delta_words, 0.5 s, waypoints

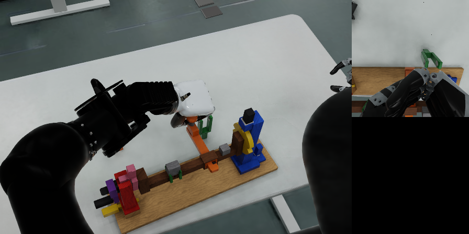R 357 653 567, -98 8 19, 17 -21 96, 31, tips -46 122 179, -51 176 197, -52 124 145, -72 130 134, -91 136 124. L 38 736 510, 5 100 -7, 91 -2 42, 13, tips 52 117 185, 55 168 195, 55 125 144, 76 130 135, 96 133 126. Camera 858, 0 82 58, 100 0 0

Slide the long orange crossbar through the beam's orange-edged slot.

R right 0 open 5t500501500i500500500r500500500 L right 3 up 1 near 11 tipaway 0 close 13t500500500i500500500
